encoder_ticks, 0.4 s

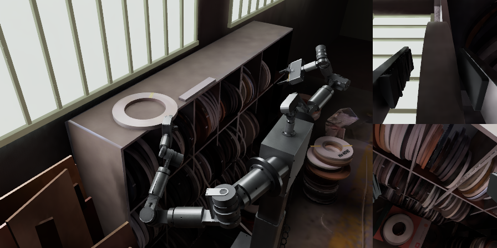R joints 133 46 -48 -109 128 108 17, 261 -608 582, 81 -1 -59, 27 -88 39, 96. L joints 14 51 -32 -106 -54 36 65, 646 143 514, 46 -89 0, 1 0 -100, 39. Torso joints 306. Base. Camera -314 1438 1587, 45 -69 -56, -84 -55 0
3561,2572,1506,805,3505,3274,2242,96,2206,2628,1686,841,1433,2453,2791,39,306,0,0,2048

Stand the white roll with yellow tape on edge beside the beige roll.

3561,2572,1506,805,3505,3274,2242,96,2202,2633,1691,859,1423,2445,2800,39,306,0,0,2048
